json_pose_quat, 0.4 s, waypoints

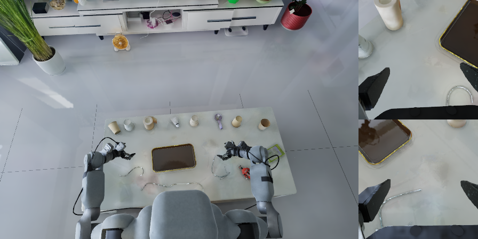R 457 -297 159, 36 49 -80, 81 -59 0, 100. L 482 314 160, 44 -47 -77, -71 -70 2, 100. Camera 41 12 1477, 44 -2 -90, -3 -100 1
{"right": {"position": [0.457, -0.297, 0.159], "rotation": [0.144, -0.845, -0.429, -0.286], "gripper": 0.100}, "left": {"position": [0.482, 0.314, 0.160], "rotation": [0.140, 0.869, -0.360, 0.310], "gripper": 0.100}}

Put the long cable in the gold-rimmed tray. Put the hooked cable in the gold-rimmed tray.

{"right": {"position": [0.400, -0.274, 0.156], "rotation": [0.142, -0.746, -0.628, -0.170]}, "left": {"position": [0.441, 0.310, 0.153], "rotation": [0.139, 0.816, -0.522, 0.208]}}
